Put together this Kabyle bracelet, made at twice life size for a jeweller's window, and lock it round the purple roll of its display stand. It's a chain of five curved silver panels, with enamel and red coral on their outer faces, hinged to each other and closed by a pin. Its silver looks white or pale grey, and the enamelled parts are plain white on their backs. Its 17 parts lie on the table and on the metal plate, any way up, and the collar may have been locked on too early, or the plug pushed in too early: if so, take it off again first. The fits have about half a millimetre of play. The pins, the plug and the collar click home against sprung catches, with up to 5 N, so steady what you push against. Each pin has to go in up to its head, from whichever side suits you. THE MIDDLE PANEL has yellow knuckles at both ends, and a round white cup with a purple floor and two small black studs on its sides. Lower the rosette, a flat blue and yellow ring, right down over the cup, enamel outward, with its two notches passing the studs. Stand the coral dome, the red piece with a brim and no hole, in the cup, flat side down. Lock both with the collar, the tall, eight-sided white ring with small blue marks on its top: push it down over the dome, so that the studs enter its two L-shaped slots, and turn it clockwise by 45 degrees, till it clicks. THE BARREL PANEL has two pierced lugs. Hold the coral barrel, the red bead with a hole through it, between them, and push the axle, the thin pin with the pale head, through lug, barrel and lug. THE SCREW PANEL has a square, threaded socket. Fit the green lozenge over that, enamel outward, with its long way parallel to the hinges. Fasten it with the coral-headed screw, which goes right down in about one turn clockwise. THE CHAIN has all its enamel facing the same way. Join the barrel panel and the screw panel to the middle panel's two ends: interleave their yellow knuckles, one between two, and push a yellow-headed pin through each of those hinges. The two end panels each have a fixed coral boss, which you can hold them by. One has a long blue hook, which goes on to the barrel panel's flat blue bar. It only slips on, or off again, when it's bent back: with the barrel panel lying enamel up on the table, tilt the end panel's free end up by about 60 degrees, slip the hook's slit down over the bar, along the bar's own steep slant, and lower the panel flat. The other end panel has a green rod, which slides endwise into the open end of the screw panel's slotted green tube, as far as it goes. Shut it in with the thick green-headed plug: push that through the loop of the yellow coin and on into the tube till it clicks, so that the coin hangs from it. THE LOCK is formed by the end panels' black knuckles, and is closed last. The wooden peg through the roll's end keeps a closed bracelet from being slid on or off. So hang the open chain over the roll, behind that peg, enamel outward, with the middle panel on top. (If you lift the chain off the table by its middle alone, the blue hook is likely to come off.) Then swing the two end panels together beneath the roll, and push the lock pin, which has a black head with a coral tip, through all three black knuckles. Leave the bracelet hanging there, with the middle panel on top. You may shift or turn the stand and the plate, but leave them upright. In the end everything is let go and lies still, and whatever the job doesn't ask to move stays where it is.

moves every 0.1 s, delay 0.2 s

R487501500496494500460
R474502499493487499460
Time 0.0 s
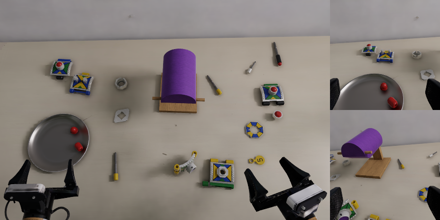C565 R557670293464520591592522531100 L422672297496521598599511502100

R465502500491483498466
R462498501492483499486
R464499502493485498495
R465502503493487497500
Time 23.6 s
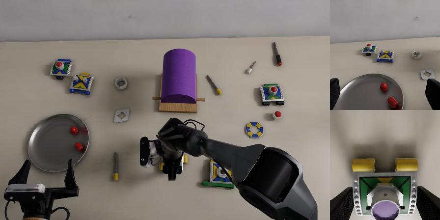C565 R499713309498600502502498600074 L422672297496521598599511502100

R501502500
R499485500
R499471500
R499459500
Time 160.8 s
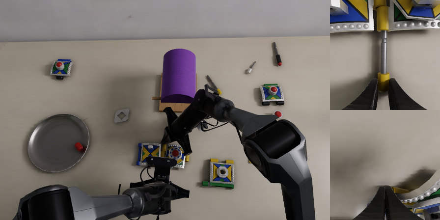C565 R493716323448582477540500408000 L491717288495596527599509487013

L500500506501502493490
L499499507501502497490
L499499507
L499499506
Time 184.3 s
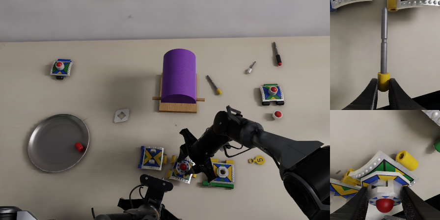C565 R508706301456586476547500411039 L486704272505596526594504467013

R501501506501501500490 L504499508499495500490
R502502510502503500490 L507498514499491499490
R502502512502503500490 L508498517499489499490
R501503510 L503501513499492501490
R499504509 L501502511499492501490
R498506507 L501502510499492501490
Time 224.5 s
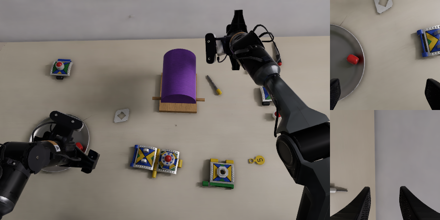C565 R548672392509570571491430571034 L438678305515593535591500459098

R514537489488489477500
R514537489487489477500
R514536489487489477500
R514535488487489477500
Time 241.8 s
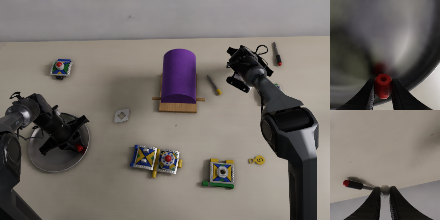C565 R571705394539577551421500561011 L424715321526595484577490562020

L501490499
L501479498
L501469499
L501462499
L499470502
L498481503
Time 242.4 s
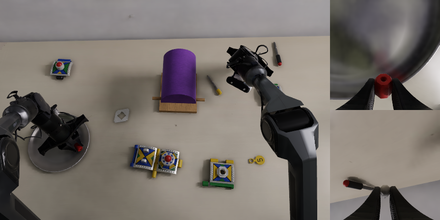C565 R571705394539577551421500561011 L425709320527595484577489563020

L497490503
L497492503
L497492503
L498493503
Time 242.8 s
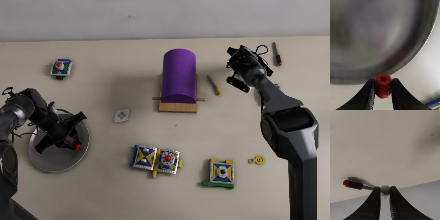C565 R571705394539577551421500561011 L425706320527595483577489563020

L499496502
L499498501
hold
hold
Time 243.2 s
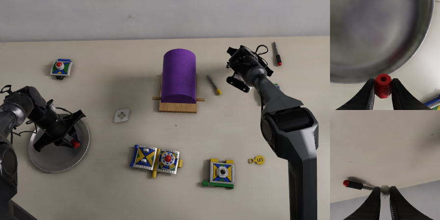C565 R571705394539577551421500561011 L424704320526595484577490562020

hold
R490490506504498502490
R479480511508496504490
R472471515511494506490
R475476513510495505490
R473474513510494505490
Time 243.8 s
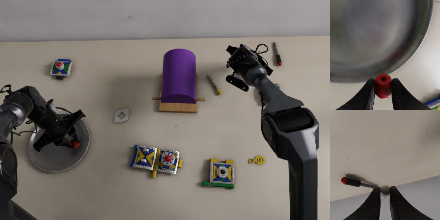C565 R568702395536575555420495559011 L424704320526595484577490562020

R472471513510494505490
R469466515512493506490
R475472513510495505490
R474469512511495506490
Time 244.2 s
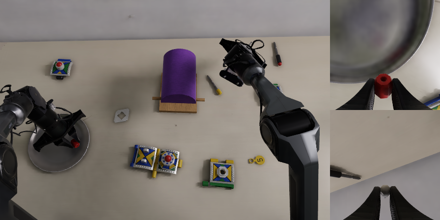C565 R560694398529571564417485554011 L424704320526595484577490562020

R472467511511494506490
R467461512512493507490
R473469510510494505490
R473467509510494505490
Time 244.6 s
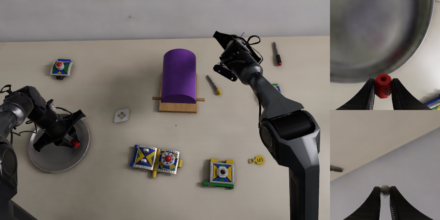C565 R553686401521566572415475547011 L424704320526595484577490562020

R472465508511494506490
R468460508512493507490
R474466507510494506490
R473465505510494506490
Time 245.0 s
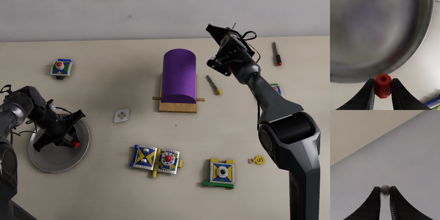C565 R545678403514561578415467540011 L424704320526595484577490562020

R472463504511494507490
R468458503512493508490
R473465503510494506490
R474464502510494506490
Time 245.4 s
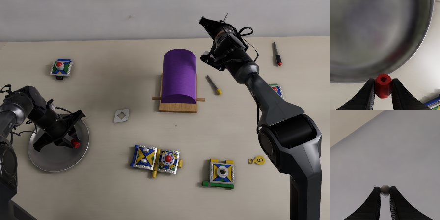C565 R537669404505554584415458532011 L424704320526595484577490562020

R473462500510493506490
R469457499511492507490
R474463500510493506490
R474462498510494507490
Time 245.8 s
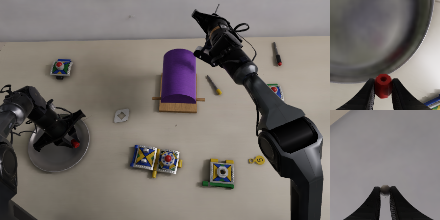C565 R530660404498547588416452523011 L424704320526595484577490562020

R473461496510493508490
R470457494511492508490
R475464495509494506490
R471470491507493507490
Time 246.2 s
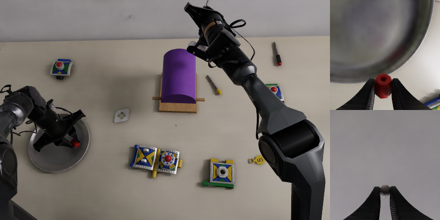C565 R523651403489539591418445514011 L424704320526595484577490562020

R466475487505493507490
R459476484504492508490
R457489481500492508490
R457501480497493508490
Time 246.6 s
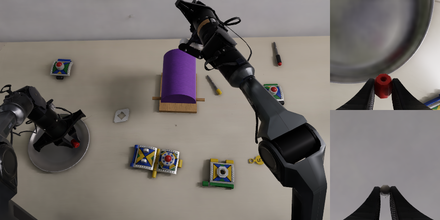C565 R514644400481534592420440506011 L424704320526595484577490562020

R459508479495494508490
R471507485496496506490
R473512484495497504490
R472517481493497504490
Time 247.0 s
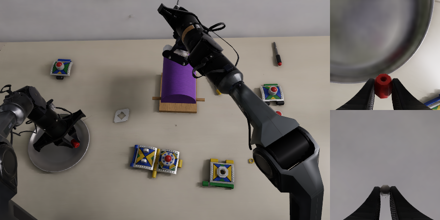C565 R501645393473535589424435503011 L424704320526595484577490562020

R470523478491497504490
R475519482493497503490
R475519481492498503490
R474521479492498503490
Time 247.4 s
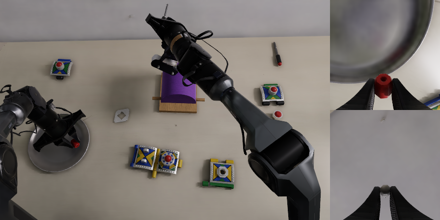C565 R492650387469540586426433504011 L424704320526595484577490562020

R472525476490498503490
R477522481492498502490
R477522479492498502490
R476525477491497502490
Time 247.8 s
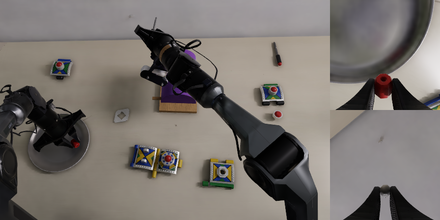C565 R485654380465546582427432507011 L424704320526595484577490562020

R475527475491498501490
R478522478492498501490
R481521480493498501490
R485519483494499501490
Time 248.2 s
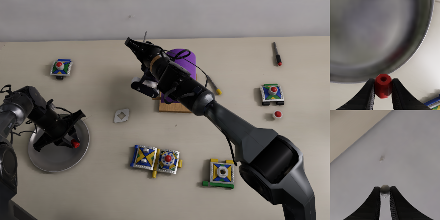C565 R478660373463551577427432510011 L424704320526595484577490562020

R487517484494499501490
R488515486495499500490
R489513488496499500490
R491512490496499500490
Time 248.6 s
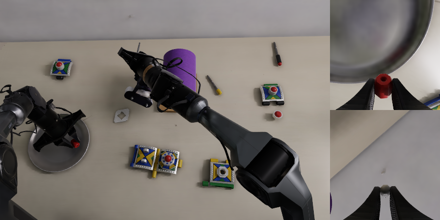C565 R474663368461555574427432512011 L424704320526595484577490562020

R492512491496500500490
R493512492496500500490
R493512492496500500490
R493512492497500500490
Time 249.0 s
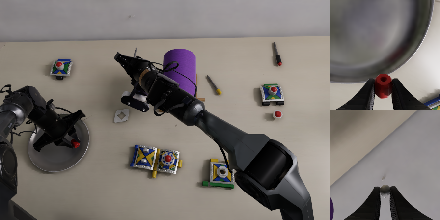C565 R472665366461557572427433513011 L424704320526595484577490562020

R494511494
R496509496
R497507499
R498507500
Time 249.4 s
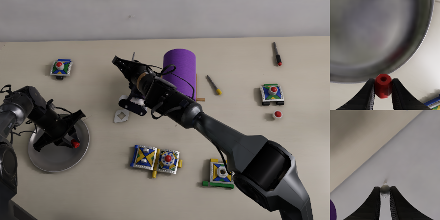C565 R471666364460558571428433515011 L424704320526595484577490562020

R498506500
R498506500
R498504500
R499502500
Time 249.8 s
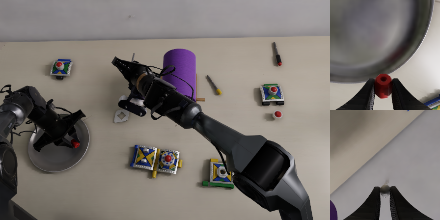C565 R471668364461559571427433515011 L424704320526595484577490562020

hold
hold
hold
hold
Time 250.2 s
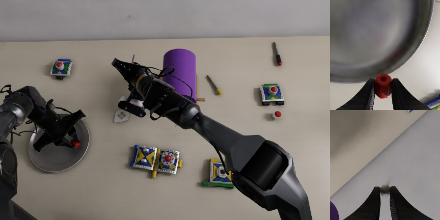C565 R470668363461559571427433516011 L424704320526595484577490562020

R492506488498498499490
R485513477497497498490
R480519467495496496490
R486518474496497497490
R488519474497497495490
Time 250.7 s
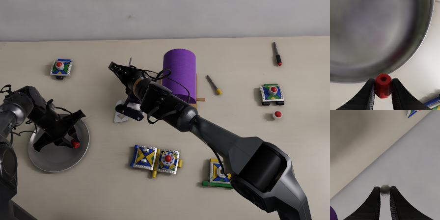C565 R466670358460561568426434515011 L424704320526595484577490562020

R488521472498496494490
R487523468499496492490
R490519474499497493490
R491518473500496493490
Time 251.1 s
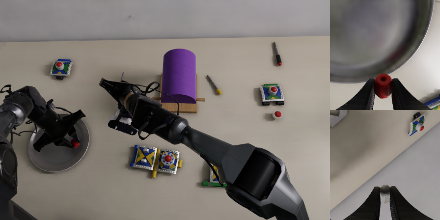C565 R461676349460564565422439512011 L424704320526595484577490562020

R491519470501496492490
R491521466501495491490
R493516473501496493490
R493516472502496493490
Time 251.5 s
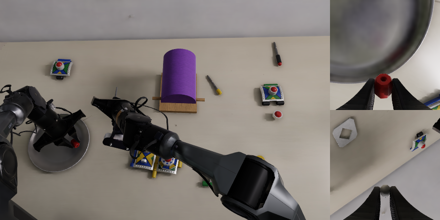C565 R457681339461567564417445508011 L424704320526595484577490562020

R493517469503496492490
R494520466503495491490
R495516472502496493490
R498516471502496493490
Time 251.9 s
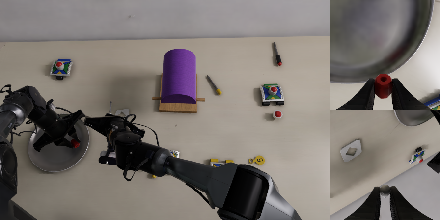C565 R453685329463568563413451501011 L424704320526595484577490562020

R501517468503497492490
R502519464504497490490
R502513472504497492490
R509516474502500491490 L510499501502505499490
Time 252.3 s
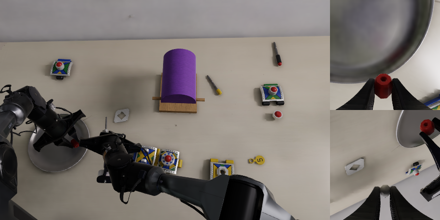C565 R451690318464569563410457495011 L424704320526595484577490562020

R517520474500503490490 L520498503504509499490
R524524472500505487490 L529497505505513498490
R519519478500504490490 L524499504504510498490
R523518479499505490490 L525499503504510498490
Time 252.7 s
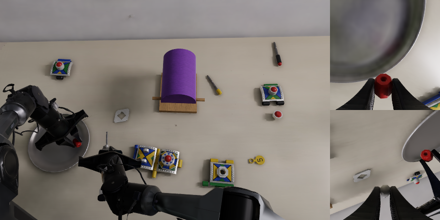C565 R454694308470571564406466494011 L428703321524596485582488556020

R529519478498507488490 L527498503505511498490
R537522476498509486490 L532498503506513497490
R530517481498507489490 L526499502505510497490
R531515480499507489490 L526499501505510497490
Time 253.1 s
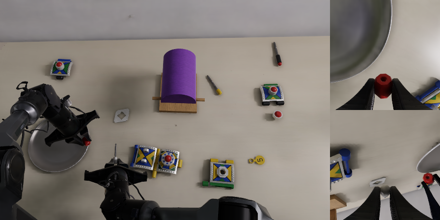C565 R460699301482574565403477499011 L436702322524596486588485544019

R534513479499508488490 L528499499505511497490
R541514476500510485490 L533498498505513497490
R532511481500507488490 L526499497503509497490
R521507490500505493490 L530499494504511497490
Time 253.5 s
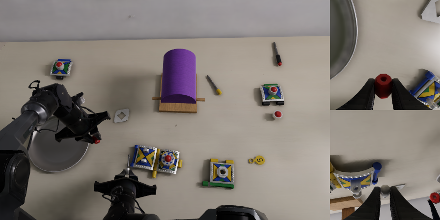C565 R469703293495575566401488505011 L444701322525596488593480531019

R512504497499503496490 L537498493505514496490
R509503500499502497490 L533498493505513497490
R509503500499502497490 L536498491505514496490
R508503501500502497490 L538498489505516496490
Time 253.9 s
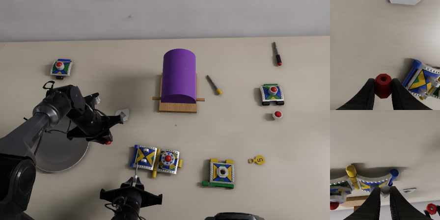C565 R472704290499575566401492508011 L454700320525596488596477516019

R507502501 L533499489504514496490
R505501501 L535498487504514496490
R503501501 L536497486505515496490
L532498486504513496490
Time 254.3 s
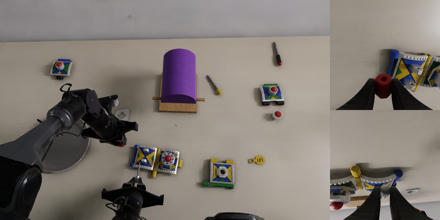C565 R474705290502575566401494509011 L464699318527596489596473499019

L529500486504512496490
L525502486503510496490
L523503487503509497490
L520504488502508497490
